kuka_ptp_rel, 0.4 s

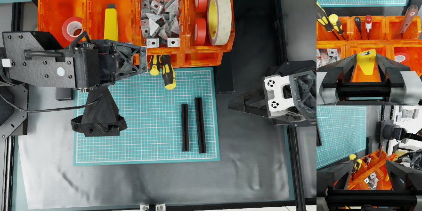R joints 31 -38 26 -25 58 -56, -88 -179 369, -5 77 -64, -1 64 77, 56. L joints -7 12 -25 24 105 89, 32 63 319, 40 0 -92, 1 100 1, 30. Camera -158 -29 810, 18 0 -98, -4 -100 -1

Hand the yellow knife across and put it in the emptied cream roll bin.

R: GRIP(56.4)
L: PTP_REL {A1 5.40, A2 -1.43, A3 5.51, A4 -4.46, A5 -5.51, A6 2.52}
L: GRIP(0.0)
